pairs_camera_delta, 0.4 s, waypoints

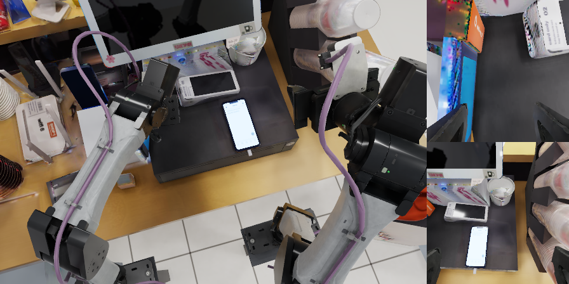R 179 -100 573, -25 -55 80, 95 -29 11, 89. L -134 -77 820, -6 -11 99, 99 -10 5, 53. Camera 963, 0 -35 -94

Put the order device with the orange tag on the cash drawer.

R: position x=+0 y=+0 z=+0 grip=+1 | L: position x=-49 y=-24 z=-2 rotation rx=+10.1 ry=+3.3 rz=+5.8 grip=-1
